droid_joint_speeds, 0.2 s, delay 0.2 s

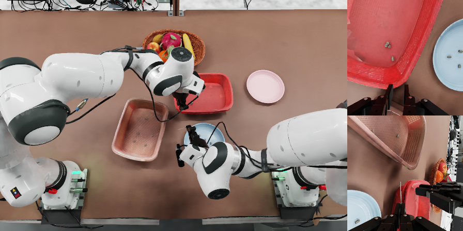R joints 73 8 13 -142 -86 127 53, 189 -46 135, 79 21 -58, 56 16 82, 4. L joints -54 26 -5 -109 -3 132 10, 309 -10 112, -10 -2 -99, -92 -37 10, 22. Camera -89 23 1049, 35 0 -94, -1 -100 0

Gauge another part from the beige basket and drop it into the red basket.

[0.00, 0.00, 0.00, 0.00, 0.00, 0.00, 0.00, 1.00, -0.06, -0.35, -0.01, -0.52, 0.02, 0.18, -0.27, 0.76]
